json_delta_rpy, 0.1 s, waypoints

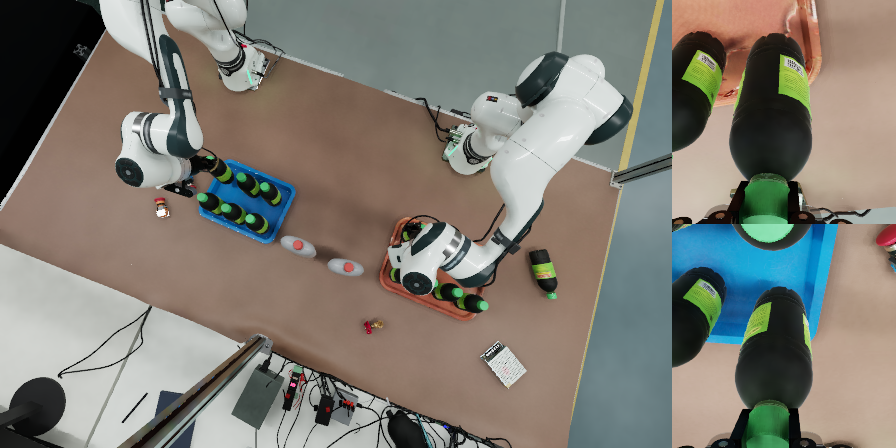R 442 -357 231, -45 -4 -89, 7 -100 1, 28. L 395 404 221, -58 10 -81, -20 -98 2, 28. Camera 647 178 1193, -16 -5 -99, -36 93 1

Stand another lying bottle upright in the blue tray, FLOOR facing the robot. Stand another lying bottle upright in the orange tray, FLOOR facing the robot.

{"right": {"position": {"x": 1.2, "y": 4.3, "z": -23.5}, "rotation": {"roll": 1.3, "pitch": 1.1, "yaw": 6.7}, "grip": 0.00}, "left": {"position": {"x": 14.3, "y": 12.8, "z": -20.3}, "rotation": {"roll": 0.7, "pitch": 1.8, "yaw": -2.9}, "grip": 0.00}}
